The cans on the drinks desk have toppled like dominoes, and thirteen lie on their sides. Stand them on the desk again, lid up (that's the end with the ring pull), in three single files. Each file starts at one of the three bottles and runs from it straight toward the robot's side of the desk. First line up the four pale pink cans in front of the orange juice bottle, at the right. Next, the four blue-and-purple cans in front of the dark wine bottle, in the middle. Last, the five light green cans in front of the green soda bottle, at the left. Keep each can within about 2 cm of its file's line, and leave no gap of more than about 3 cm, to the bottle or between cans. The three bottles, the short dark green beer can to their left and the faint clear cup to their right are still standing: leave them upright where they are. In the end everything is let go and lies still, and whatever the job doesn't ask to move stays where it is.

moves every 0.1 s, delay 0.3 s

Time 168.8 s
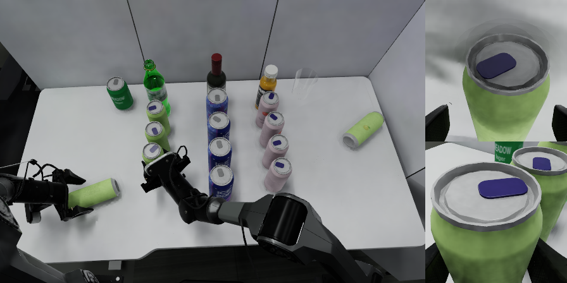C562 R455695339443534574580501561057 L407710314547586519462500593087

R501509501 L502508501499501500460
R501509501 L502506501499501500460
R502510500499501498524 L501504501500501500468
R502510500499500498524 L501502501500501500486
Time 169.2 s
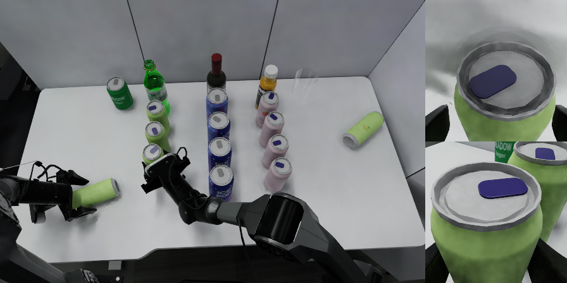C562 R454696339443534575580501560057 L408713315547586519462500593080

R504507497499500498517 L501498501500501500486
R507512492497500496500 L501495501500500500486
R510511486496499495500 L501489501
R514511482495499494500 L501484501
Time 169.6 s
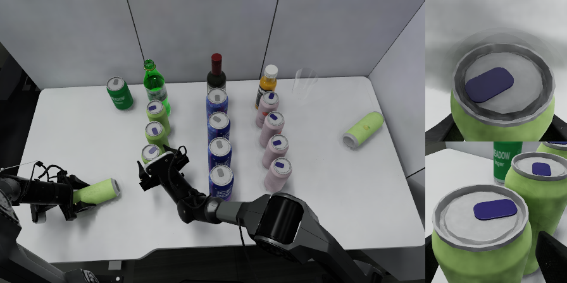C562 R454693340443530576580502560079 L408713315547586519462500593057

R518508477495499493500 L502477501501501500490
R518504473495498492500 L502472502502502500490
R516507477497495484509 L503474503506505504490
R513512483498493477509 L504478505510507507490
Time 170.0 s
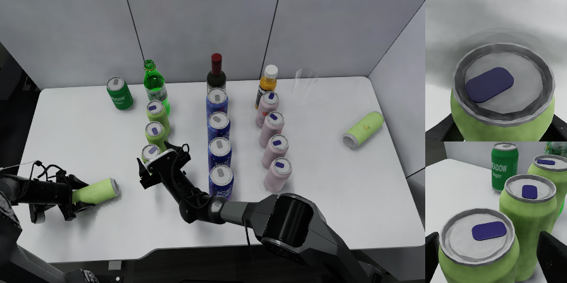C562 R456686338443529577580502559079 L408711314546587519462501592057

R515511485499489473505 L508482505512508509490
R518507484498486473500 L511486504513509510490
R522501484497486479500 L513487506514509510490
R526497486496488485500 L514487508514509511490
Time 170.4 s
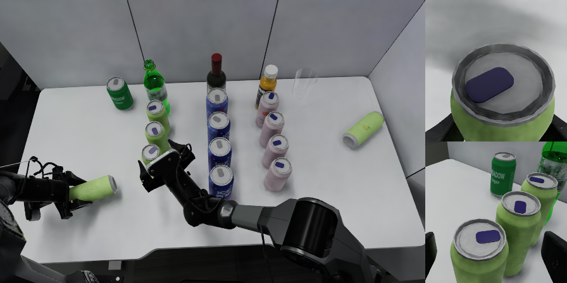C562 R459679335443532576578492562088 L409705315543588521465494594057

R529498488494491491500 L515487509514509511490
R530499488493492494500 L515487509514509512490
R531501490491494497500 L515488509514509512490
R532503490490495498500 L514488509514509512490
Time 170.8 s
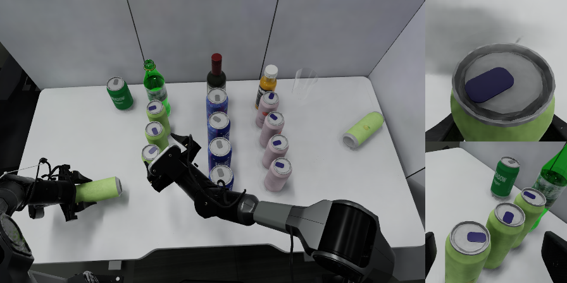C562 R465669333439537570568478570088 L413702315536589528477479595057

R534506492488497500500 L514489509514509511490
R536508493487499501500 L514489508514508511490
R538513495485501502500 L514489508514508512490
R539516496484503503500 L513489509514508512490
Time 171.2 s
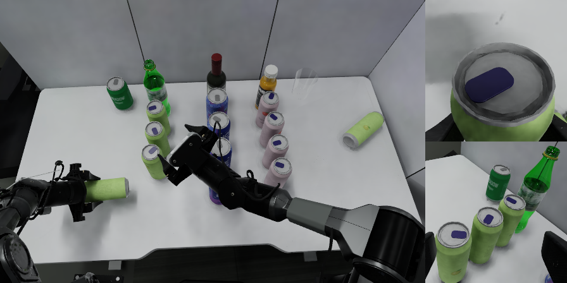C562 R476658333436537567566481573088 L419700315529589535490466594057

R540520497483505503500 L512489509514509513490
R541524498482506503500 L511489509515509512490
R541528500481507502500 L511488509515509512490
R541531501480508502500 L510488509514508512490
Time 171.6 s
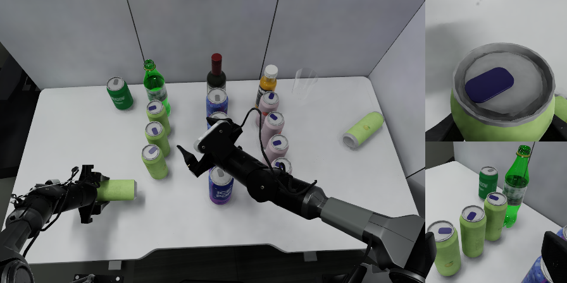C562 R491651335436537568571495570088 L425698316522587543507454589057

R541534501480509502500 L509487509514508513490
R541536501480510502500 L509487509514508513490
R540537502479511502500 L509486509514509513490
R539538502478512502500 L508486509515509513490
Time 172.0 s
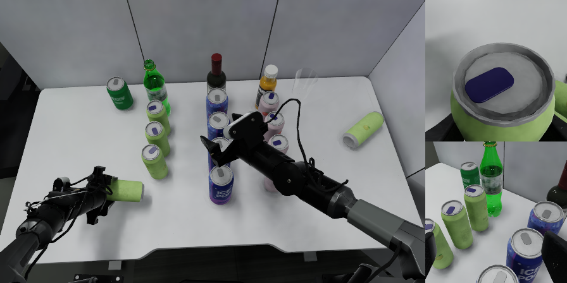C562 R505651338441541570579507561088 L430697316517584551522446581057

R539539502478512501500 L508485509515509513490
R539541502478513500500 L507485509515508513490
R540542502478513499500 L507484509514508513490
R540542502478514499500 L507483509514508513490
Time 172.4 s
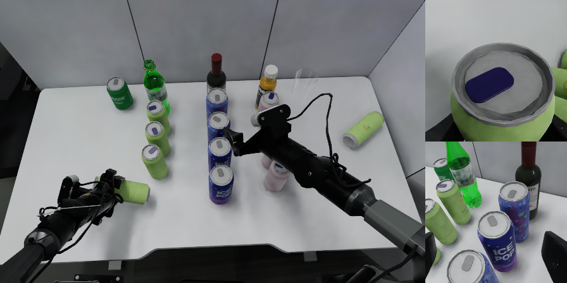C562 R519654343449547572586521547088 L434696316514580558539442572057

R541541503479514499500 L508482509514509513490
R540540503480515499500 L509481509514509513490
R540538504480515499500 L509481508514508513490
R540540505479515498500 L509482508514508514490
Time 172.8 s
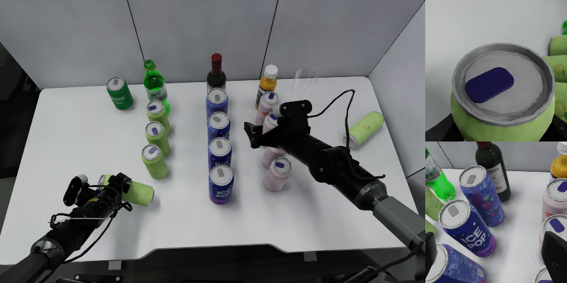C562 R532660346461557572592528528088 L438694316511576564554441560057

R540542505479515498500 L509482507513508514490
R541542504479515498500 L509482507513508514490
R541542502479515498500 L510482507512508514490
R541541502479515498500 L511483507512508514490
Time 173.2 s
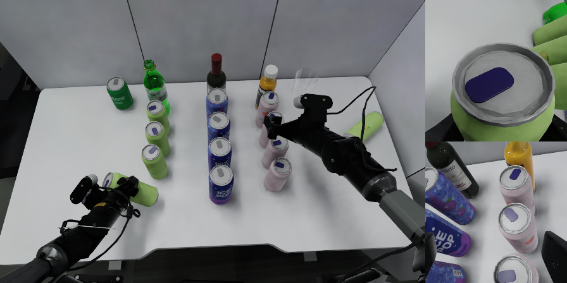C562 R546663351473565571595531508088 L442692316509571570568444547057

R540541501479515498500 L512485507512508515490
R541541501479515498500 L512486506511508515490
R541541500479515498500 L512488506510508515490
R541541499479515498500 L513488506510507516490
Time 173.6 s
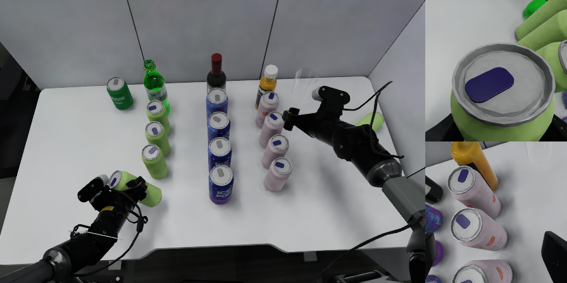C562 R558668354484573567595530490088 L446690315508566575579450536057

R541541498479515499500 L513489507510506516490
R541542497479515499500 L514488508510506516490
R540542496480515499500 L514488510511505516490
R539542495480516499500 L514489510511505516490
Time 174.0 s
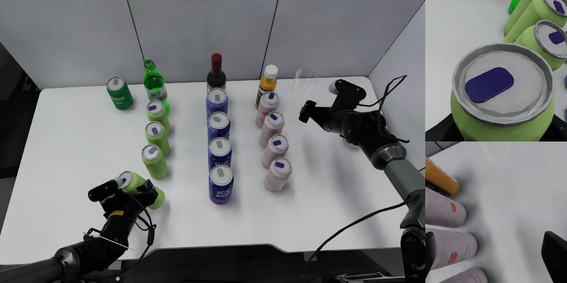C562 R573673359498581558591525468088 L451690314505563577591464523057

R539542494480516500500 L512490510511503517490
R539542494480516500500 L510491510511503517490
R539543493480516501500 L508491511511501517490
R538544493480516501500 L506491511511501517490
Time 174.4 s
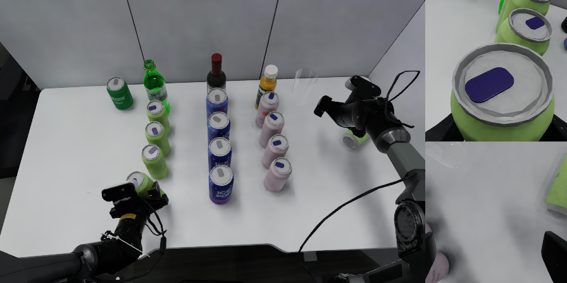C562 R585678362507587550586520453088 L454691314501560580596478515057

R524538490483511501500 L505489510510500511490
R521536489484510502500 L503492512509499507490
R519535488485509502500 L503495514507499503490
R519536489485510502500 L503496515507499502490
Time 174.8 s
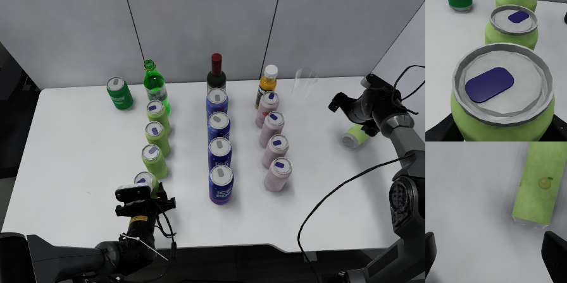C562 R599685365517592537576512436088 L456692316493555583599497510057

R513533487487508502500 L504492514507500501490
R510531486487507503500 L505491512507500500490
R508530486488506503500 L504491511507500500490
R509530487488506503500 L504491511507499499490
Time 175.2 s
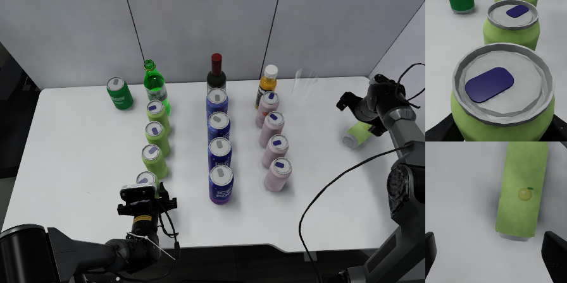C562 R606689366520593531570508429088 L455695317490555583599502511057

R507530486488505503500 L504491510507499499490
R505529486488505503500 L504490510507499499490
R504528486488504503500 L504490510507499500490
R504528486488505503500 L503489511507500500490
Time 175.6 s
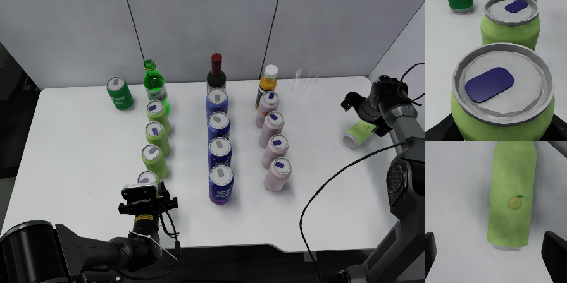C562 R609690367521594528567507426088 L456696317490555583599502510057

R504528485488504503500 L503489511507500500490
R502527484489503503500 L503488510507500499490
R499525484489502502500 L503488509507499499490
R497524485490502502500 L503488509507499500490
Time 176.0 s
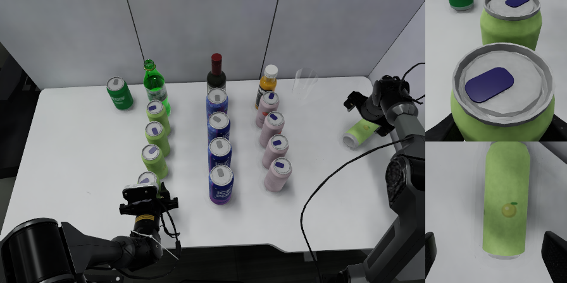C562 R612692368522594525564506423088 L456697318490555583599502511057

R496524485490502503500 L503488509507500500490
R495524485490501503500 L503487509507500500490
R495524485490501503500 L503489508506500500490
R495520487492501503500 L502492505504500500490
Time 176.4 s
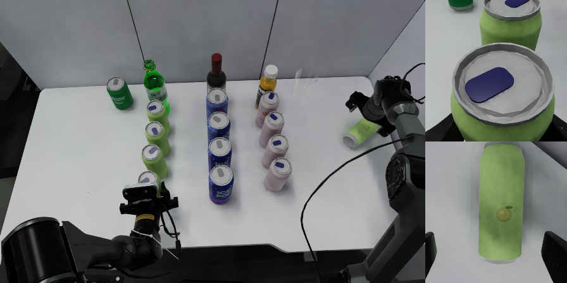C562 R613692368522594524563505422088 L456697318490554583599502511057

R496514490494501502500 L501496503
R497508494497500502500
R498504496
R498502498
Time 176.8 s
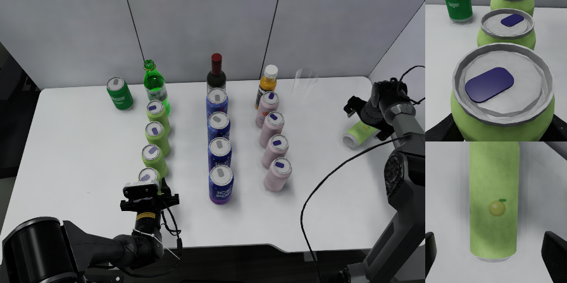C562 R613697365521596517562501422088 L456694320490550586599501511057

hold
hold
hold
hold
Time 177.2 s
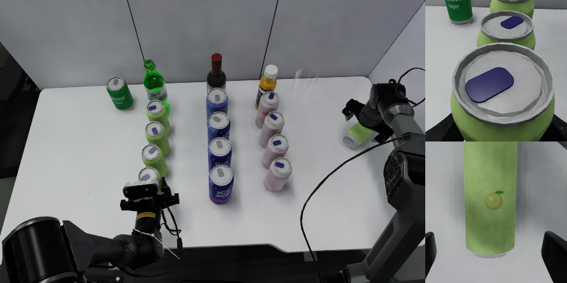C562 R612699363520597516562500421088 L456694320490550586599501511057

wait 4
R502510503 L500504499
R504521504 L500508499499499500490
R506530505 L500509498
R506534504 L500508498
R506530504 L500506499
R506524504 L500505499
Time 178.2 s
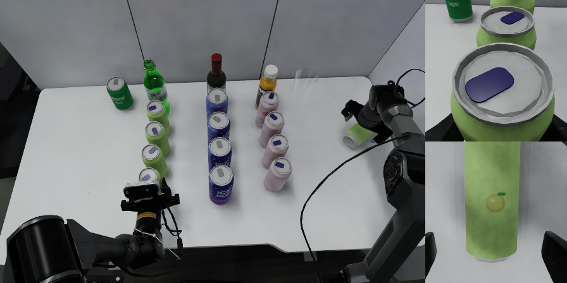C562 R612703364519597516562501422088 L456696320489551586599501512057

R505518503 L500504499
R505515502 L500503499
R504512501 L499502499500500500524
R504511501 L499501498499500501524
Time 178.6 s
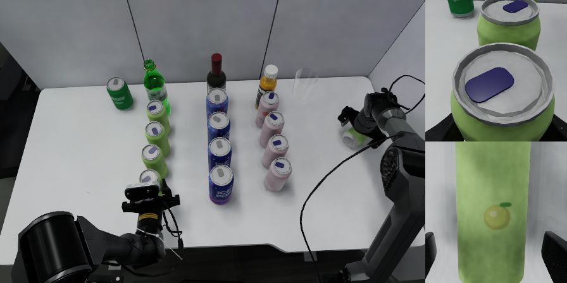C562 R613711365519597516562501422088 L456698320489551585599501512057

R503508501499501499460 L499500496499501501517
R503505500499501499460 L499502493497501500500
R503502500499501499468 L499501491497501500500
R502500501500500499486 L499500489496501501500
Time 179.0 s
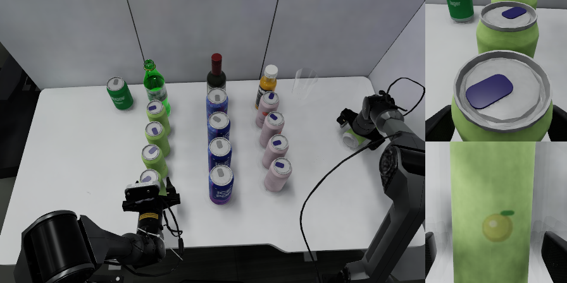C562 R614714365519597516562501422075 L457697321489548587599500512080

R502494502500500499486 L498499487496500501500
R503488502500500499486 L497497486496500502500
R503477502 L497495484496500501500
R503467503502501498490 L497492483496500501500
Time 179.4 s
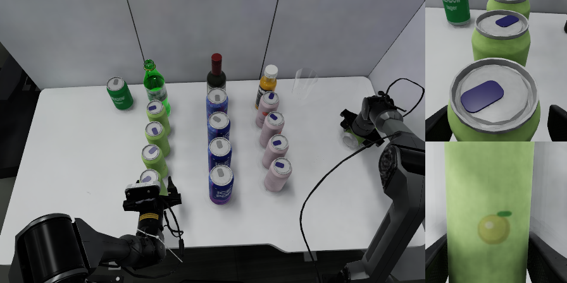C562 R614714365519597516562500422057 L458694320491547588599499511080

R501460503504496498490 L498490482496500501500
R500456505508491498490 L498489481496500501500
R493458501509483497490 L498490482496503498508
R488465494508479497490 L499491483496505495508
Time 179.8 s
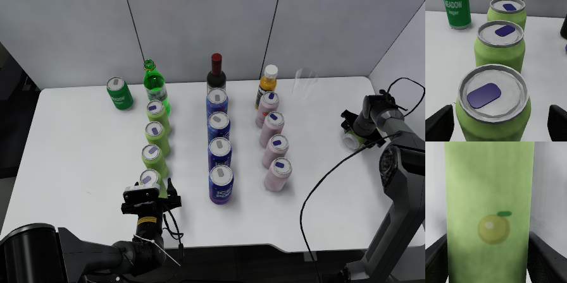C562 R614711363519598511562497422057 L458689317491547588599499511080

R483469488507476497490 L498493485496508494505
R479470486506475497490 L496496485496509493500
R477469485506475497490 L495498487496510493500
R476469485506475496490 L497497488497512492500
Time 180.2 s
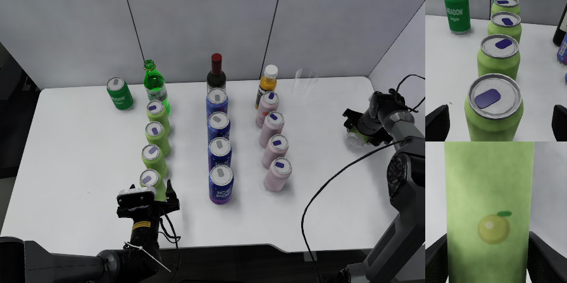C562 R611703360516597518574500433057 L458683314494546589599494510087

R474469484506475496490 L497496491498512492500
R473469484506476497490 L496496494499510492500
R474470483506476497490 L495498497498508493500
R474470483507477497490 L496500500498506493500
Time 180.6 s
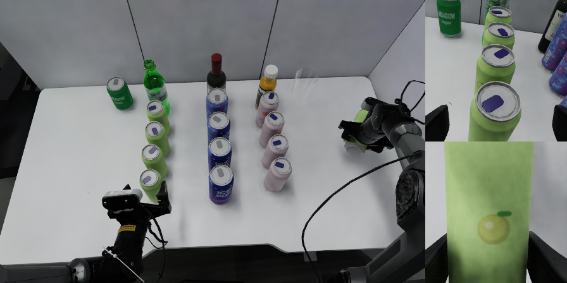C562 R603697350511597522591500458057 L456677312507544590598482501088

R473471482507477497490 L497502501497505494500
R473471482507478498490 L498504502496504495500
R473471482507478498490 L498505501495504495500
R473471480507478499490 L499506502494503494500
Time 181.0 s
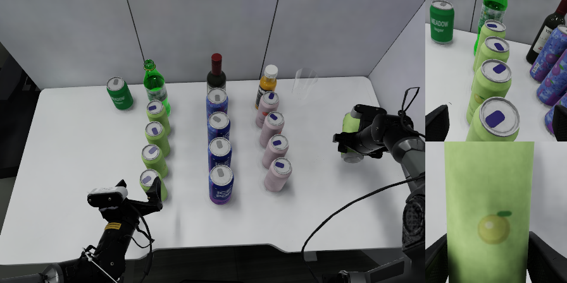C562 R594690341506596526599499483057 L454672314514539591596473497088

R473472479508478499490 L500505502494503494500
R473473479508478499490 L502505502494503494500
R472474479509478499490 L503503503494503493500
R471474478509478499490 L502503503494502493500
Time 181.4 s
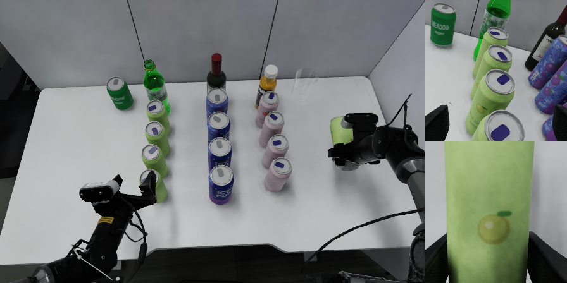C562 R586684332499595531600499508057 L451671316515539591595467498088

R471475478510477500490 L502502503494502493500
R471476478510477500490 L502503503493502493500
R470478478511477501490 L504504500494503495500
R470479478511476501490 L506506497495504497500
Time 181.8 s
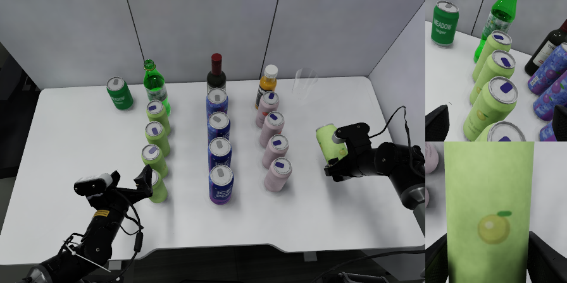C562 R578678323491593535595498532057 L449670319516540590592461501088

R470482478511476501490 L506507495495504499500
R470485479511476501490 L507507494496504499500
R470490480510476500490 L507507494496503499500
R471494481509476500490 L506508494496503499500
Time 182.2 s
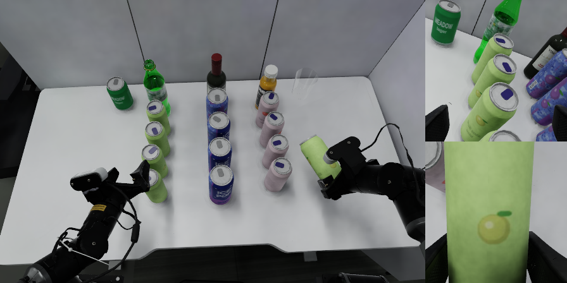C562 R570674314481591538585496552057 L448669320517541590591458502088

R472500482508476500490 L505507495496503499500
R473505483506476500490 L504506496497502499500
R474513486504476499490 L502504497
R476519488502476499490 L499502499
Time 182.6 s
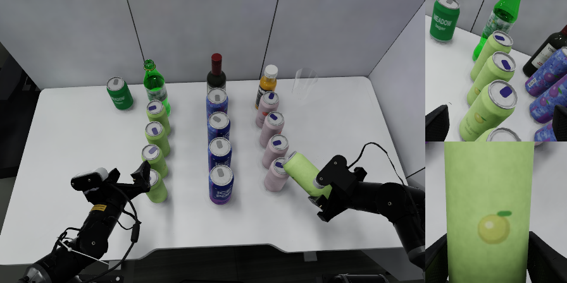C562 R560674305470588537565491575057 L449670320519542589590457502088

R479525493500478498490 L499502499
R482529497497479496490 L499502499
R485533500495481495490 L499502499
R488535502494482494490
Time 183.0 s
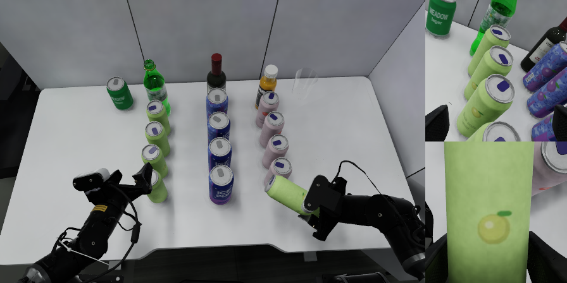C562 R553682298463589527541490591057 L450670319520543588590457501088

R491536504494482493490
R492533505495484493490
R494524505497488495490
R496520506499489496490
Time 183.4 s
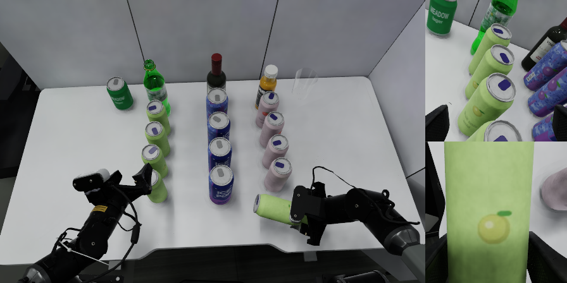C562 R550693296465593511522496598057 L450671319520544588590457501088

R497517505500490496490
R497516505500490496490
R498513505500492496490
R498508505501494498490
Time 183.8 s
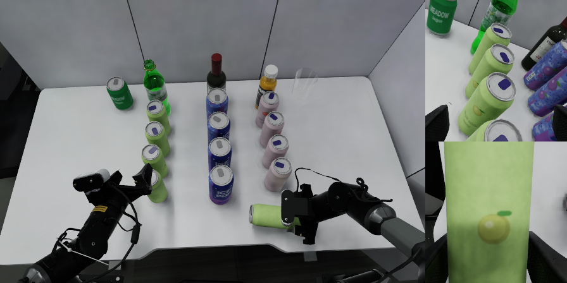C562 R549703296470596501506501600057 L450671319520544588590457501088

R498506505501497499490
R497506505
R497507504
R497508503
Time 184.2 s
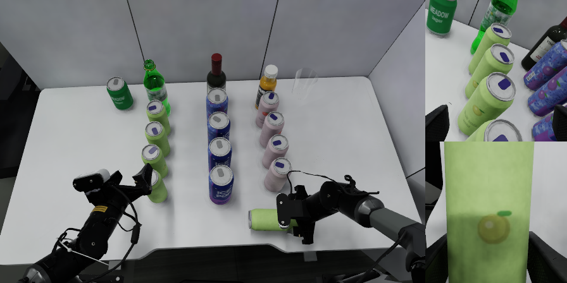C562 R549707296474596499499501600057 L450671319520544588590457501088

R497508502
R497506502
R497503502
R497500502
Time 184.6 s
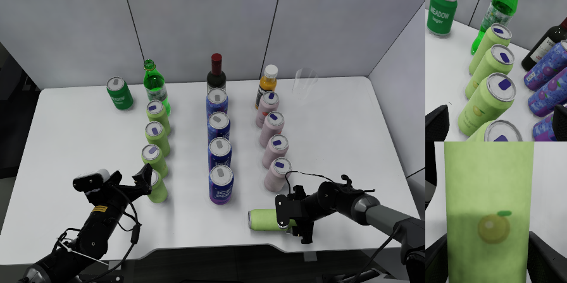C562 R549710296474597499499501600057 L450671319520544588590457501088

R498500501
R498500501
R498500501
R498499501
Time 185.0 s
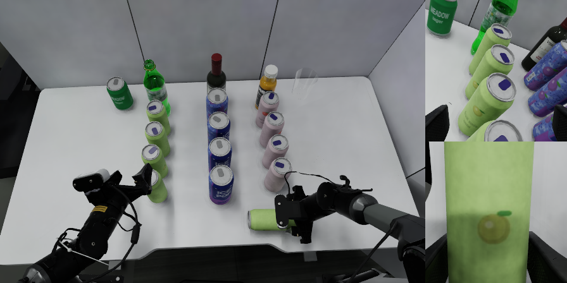C562 R549711297474597500499500600057 L450671319520544588590457501088

R499499501
R499499502
R499499502
R499499502
